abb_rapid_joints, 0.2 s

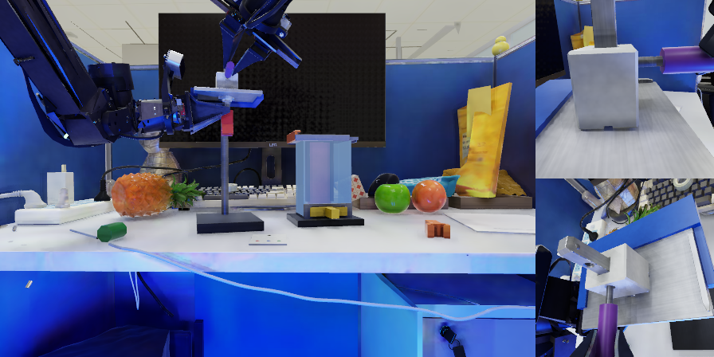R joints 37 113 113 -30 -1 41, 474 44 273, 67 52 -53, 16 -80 -57, 11. L joints -9 134 91 60 69 -15, 524 66 210, 21 -97 12, -98 -21 1, 17. Camera -38 -13 99, 100 0 -2, 0 -100 -1
T_ROB_R: MoveAbsJ [36.6,113.2,113.1,-30.1,-0.6,40.9], vmax, fine, tool0;
T_ROB_R: g_MoveTo 11.3;
T_ROB_L: MoveAbsJ [-8.9,133.7,91.4,59.6,68.8,-15.3], vmax, fine, tool0;
T_ROB_L: g_MoveTo 17.0;

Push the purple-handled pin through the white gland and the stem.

T_ROB_R: MoveAbsJ [36.4,114.7,114.9,-29.9,-0.3,40.8], vmax, fine, tool0;
T_ROB_R: g_MoveTo 0.0;
T_ROB_L: MoveAbsJ [-8.9,133.7,91.8,59.9,69.5,-15.7], vmax, fine, tool0;
T_ROB_L: g_MoveTo 1.8;
